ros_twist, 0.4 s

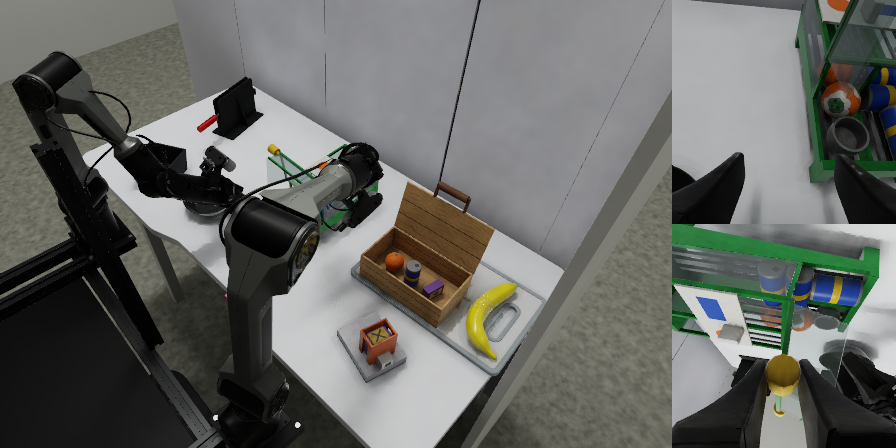R 359 -76 191, 23 60 -76, -96 3 -27, 21. L 280 114 91, 79 -16 -59, -8 -99 15, 64. Camera -122 -603 836, 48 49 -73, 72 -70 0

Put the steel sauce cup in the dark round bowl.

right_twist: {linear: {x: 0.000, y: 0.000, z: 0.000}, angular: {x: 0.00, y: 0.00, z: 0.00}}
right_gripper: {position: 0.018}
left_twist: {linear: {x: -0.005, y: -0.083, z: -0.008}, angular: {x: 0.15, y: -0.15, z: 0.08}}
left_gripper: {position: 0.064}
